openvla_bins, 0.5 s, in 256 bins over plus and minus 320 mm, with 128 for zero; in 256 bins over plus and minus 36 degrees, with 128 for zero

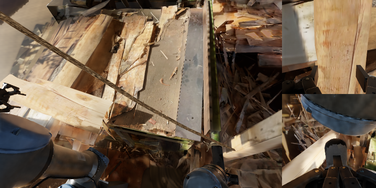R 292 299 525, 55 33 77, -83 10 55, 0. L -628 35 728, 23 21 95, 28 -95 15, 62. Camera 861, -12 -51 -85

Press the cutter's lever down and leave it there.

129 132 134 128 128 128 0 128 128 128 128 128 128 181
